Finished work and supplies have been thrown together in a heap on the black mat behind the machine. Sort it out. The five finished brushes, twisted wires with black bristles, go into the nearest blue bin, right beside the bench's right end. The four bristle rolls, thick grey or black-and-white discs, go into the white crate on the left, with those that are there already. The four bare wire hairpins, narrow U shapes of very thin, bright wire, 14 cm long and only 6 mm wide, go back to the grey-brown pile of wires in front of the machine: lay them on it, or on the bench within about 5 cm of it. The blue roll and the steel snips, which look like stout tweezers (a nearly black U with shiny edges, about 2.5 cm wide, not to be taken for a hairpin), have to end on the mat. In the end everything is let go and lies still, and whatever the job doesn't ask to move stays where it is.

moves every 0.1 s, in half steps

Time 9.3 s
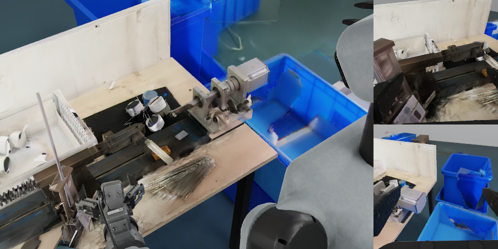C545 R617669524417524551553503585101e708687408 L455707416470528591595501531100e535718280

L520500518
L542502537
L557502547e484490491
L557502547498502499500e471482486
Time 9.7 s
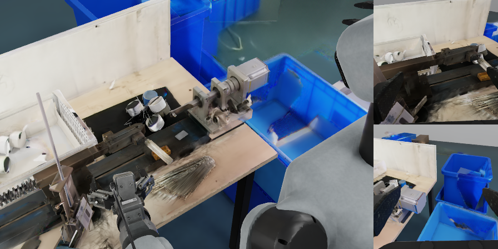C545 R617669524417524551553503585101e708687408 L461708423468528590594502533100e533718281

L553510555490506497500
L547508561489508495500
L535500566488506497500e387492524
L528502568488506497500e343450512
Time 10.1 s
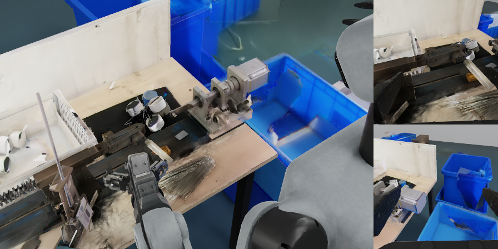C545 R617669524417524551553503585101e708687408 L469710435472537589595501530100e516716285

L524508569485508500500
L516510569485506500500
L511508570486506498500e353434564
L508508569486508498500e367432575
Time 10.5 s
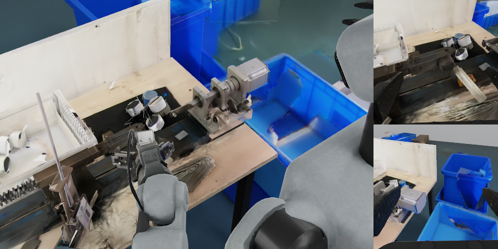C545 R617669524417524551553503585101e708687408 L473712449476546585596501526100e486704294

L499506568485506500500
L497506570485504500500
L498504572486504498500e416442593
L494504571486504498500e426436591
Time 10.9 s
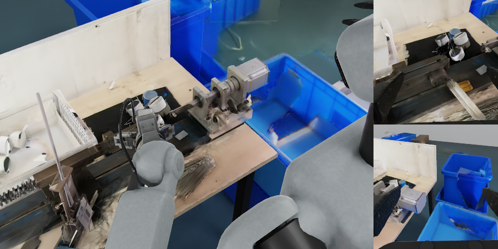C545 R617669524417524551553503585101e708687408 L474714462481556581597500523100e468694312

L489502570487504501500
L489502570487504501500
L492504571486504498500e456434589
L489504570486504498500e460426589
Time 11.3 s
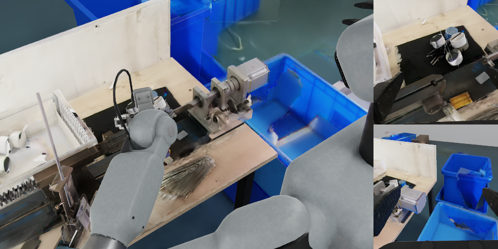C545 R617669524417524551553503585101e708687408 L473716476485564575598500519100e458683330

L487502569485504500500
L489504570485502500500
L492500542492502500500
L493502533494502500500
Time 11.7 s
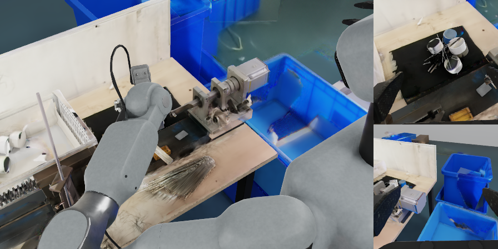C545 R617669524417524551553503585101e708687408 L473716488487570571599501517100e454672345

L498508537492502500500e496456551
L503506542492502500500
L497502524
L499506518e500466523
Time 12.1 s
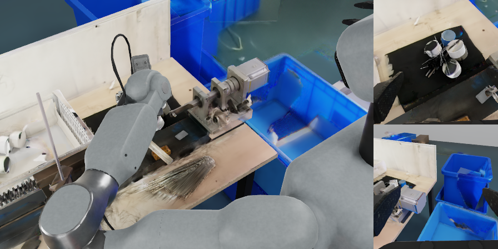C545 R617669524417524551553503585101e708687408 L473718494489572568599500516100e454667353

L503508518496500499500e499460525
L501506517
L499504516
L502506515e501470517
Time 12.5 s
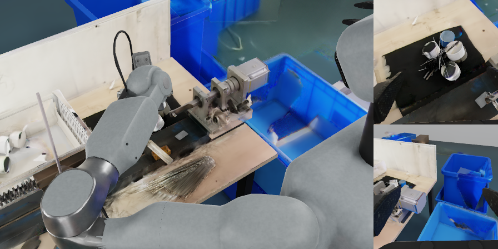C545 R617669524417524551553503585101e708687408 L474719497489574567599500516100e454662357

L502506515e501460519
L499504512
L499504510
L502502507e503478511
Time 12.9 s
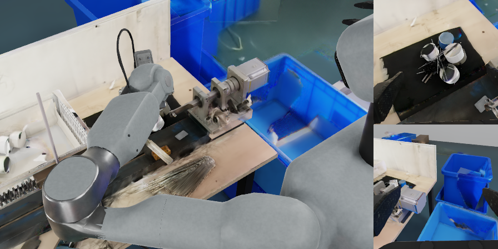C545 R617669524417524551553503585101e708687408 L475720500489574567599500516100e455657360

Le502478507
hold
hold
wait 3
L494518507493498488500
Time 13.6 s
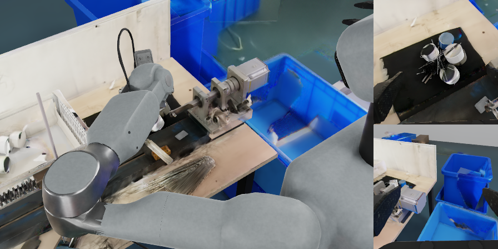C545 R617669524417524551553503585101e708687408 L475720500490575566599499516100e455655361

L486532513490496476500
L473536515491494474478
L473538513489494472478e507478525
L480538513489494472460e508472529
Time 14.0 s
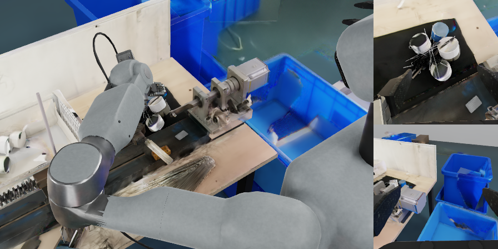C545 R617669524417524551553503585101e708687408 L474728503506580560596479519077e456655365

L470536512488492476460
L475536507488494476460
L482534505491494479471
L484530504492494483484e511472528
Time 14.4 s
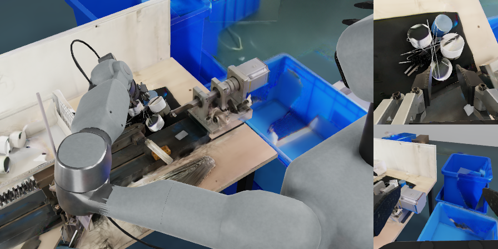C545 R617669524417524551553503585101e708687408 L472735505518582555590464524029e458653371

L487524501493498488493e513466529
L482514503495498495500
L485514500497496495500
L494514500498498493500
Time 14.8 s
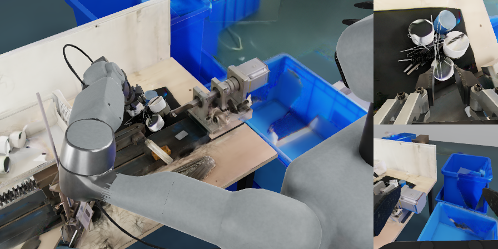C545 R617669524417524551553503585101e708687408 L470738505522582553587459526025e460649375

L496516501496500493500e512476524
L492516500495500495500e515472529
L487508501
L488504499
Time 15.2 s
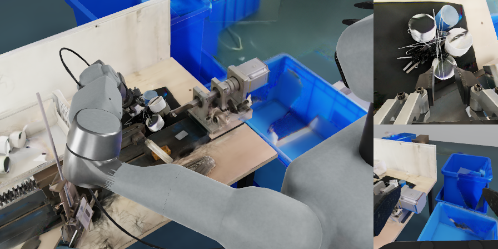C545 R617669524417524551553503585101e708687408 L469741505526582551586456527025e462646379

hold
hold
hold
L496520507506506485494
L495540511510512474494
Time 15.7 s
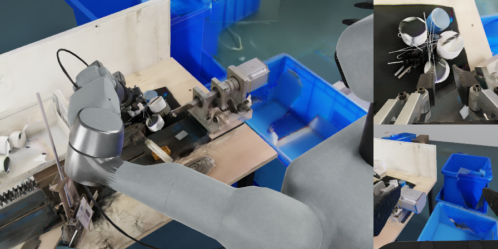C545 R617669524417524551553503585101e708687408 L472741508535577554583448521022e462647381

L476546497502506486495
L481540501
L501528513
L511530512e515504527
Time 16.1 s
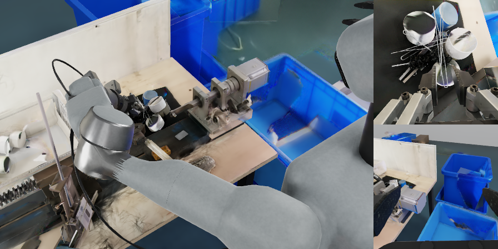C545 R617669524417524551553503585101e708687408 L470748509538575554581445520019e466651387

L508526508e516496525
L501522504
L499514504
L503514505
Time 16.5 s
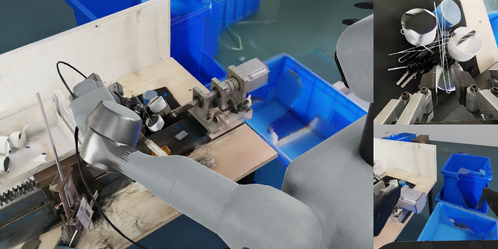C545 R617669524417524551553503585101e708687408 L471751511538576553581445520019e468651391

L505516505
L505516505e514498518
L503510503e514490518
L497508497499500502481
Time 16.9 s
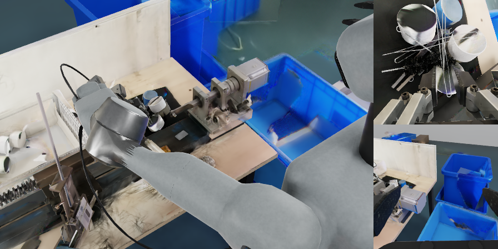C545 R617669524417524551553503585101e708687408 L473754512538575553581445520015e470652394

L496502501500498500481
L498502499500500500490
hold
hold
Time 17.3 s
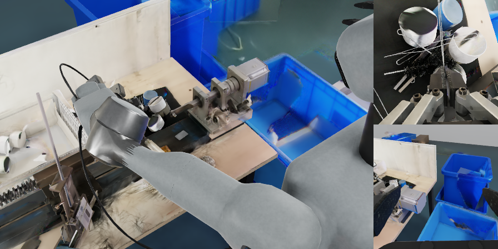C545 R617669524417524551553503585101e708687408 L472753512538575554581445520002e470651394

hold
hold
hold
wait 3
L500482500
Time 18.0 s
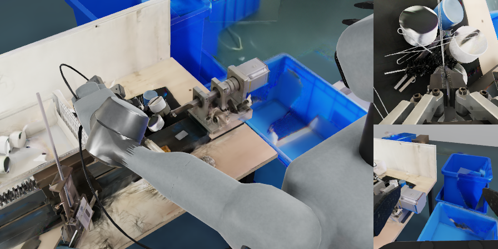C545 R617669524417524551553503585101e708687408 L472754512538576553581445520002e470651393

L500464500
L502440499500498500499
L504428493501496502499
L513412489501498504499
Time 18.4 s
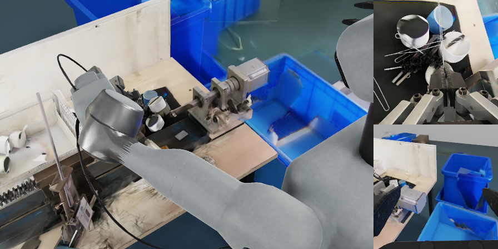C545 R617669524417524551553503585101e708687408 L472743510536577553582447522002e468642389

L519404485501498504499
L521400485503498505499
L518402482503496505499
L513438489
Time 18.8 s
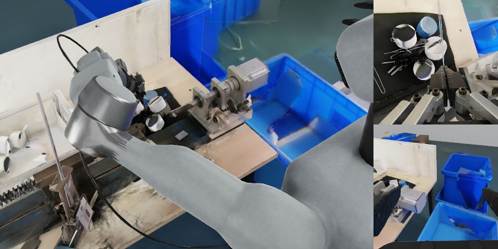C545 R617669524417524551553503585101e708687408 L475725507531578555583450524002e467629382

L509474498
L504498499
hold
hold
L515490477501506502499
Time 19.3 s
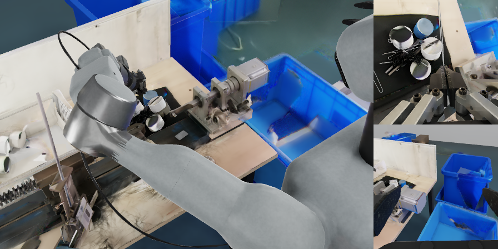C545 R617669524417524551553503585101e708687408 L476724506532577555584450523002e467627379

L530482454504512507499
L539480444507518510499
L545484442507522512499
L545488442507522512499
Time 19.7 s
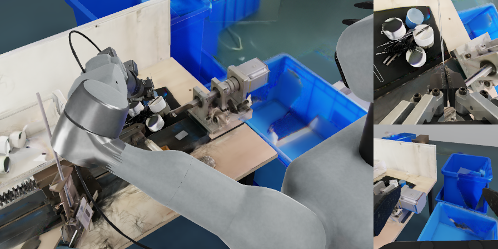C545 R617669524417524551553503585101e708687408 L483721495532578554590457509002e465621370

L545488442509522513499
L544492440509524513499e502468455
L546496440509524511499e504470457
L542500439509522513499
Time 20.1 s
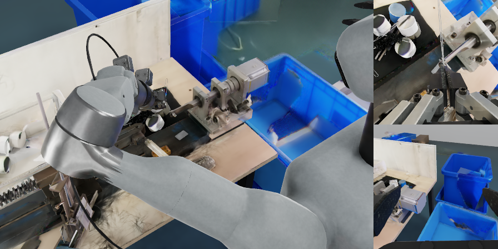C545 R617669524417524551553503585101e708687408 L491719483533577555594466491002e464616360

L540502439507522512499
L544504440507522512499
L544506442509522513499
L544514442509524513499
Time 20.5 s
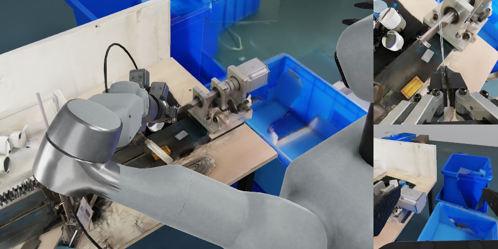C545 R617669524417524551553503585101e708687408 L499721471534577554594477474002e464614351

L543518444507522512499
L542524445507522512499
L542526447509524513499e486524463
L538534448507522512499e482530468
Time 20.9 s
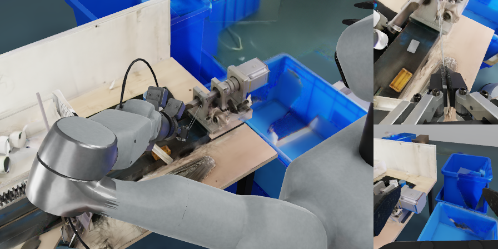C545 R617669524417524551553503585101e708687408 L506726461534578553590489457002e462616345

L540540453507522510499
L537548458509522511499
L530556461507522512499
L524562465505522512499
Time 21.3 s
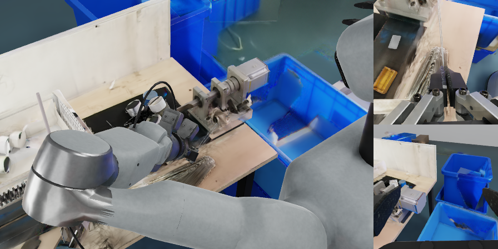C545 R617669524417524551553503585101e708687408 L513736453536577553582501443002e460621344

L521564471507522512499e487534515
L516568473507520512499e485540517
L514568479507520510499
L508542488502512507499
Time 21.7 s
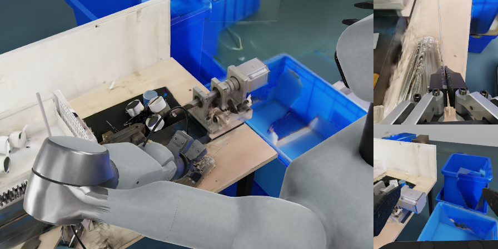C545 R617669524417524551553503585101e708687408 L516748448536578552572512432002e458627348

L503540490499506504499
L499540496503506503499
L500544492501506502499e490532512
L500528494e493522504
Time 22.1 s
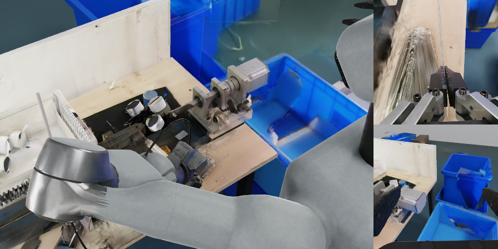C545 R617669524417524551553503585101e708687408 L516756447537578551569514429002e457630352

L498520499
L498520501
L498522499
L501518498
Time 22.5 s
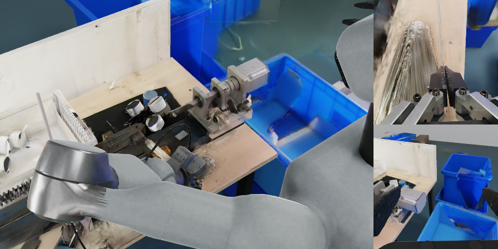C545 R617669524417524551553503585101e708687408 L516760447537578551569514429002e456633353

L498516499
L498516499
L498516499
L501514498
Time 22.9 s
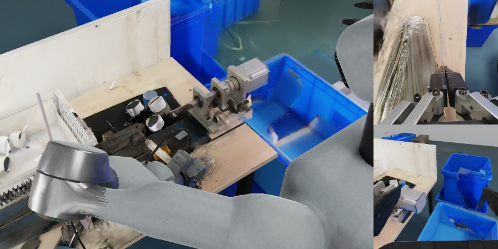C545 R617669524417524551553503585101e708687408 L516763446537578551569514429002e456635354

L501510498
L500504500
hold
hold
hold
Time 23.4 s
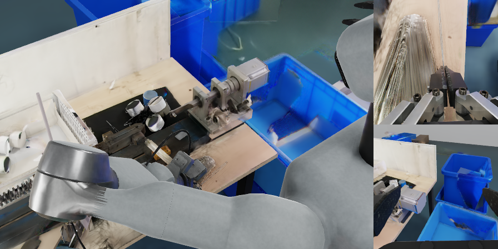C545 R617669524417524551553503585101e708687408 L516763446537578551569514429002e456635355

L499500502500500500516
L500498500500500500516
L500492500500500500512
L500484500
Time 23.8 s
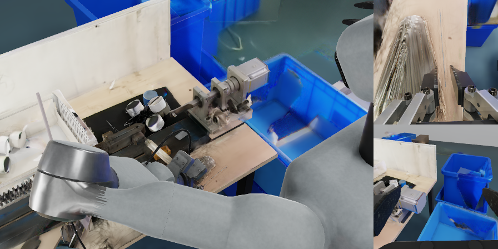C545 R617669524417524551553503585101e708687408 L516763446537578551569514429016e456634353

L500444500
L498406499
L497386512e507462425
L493388519e508472429
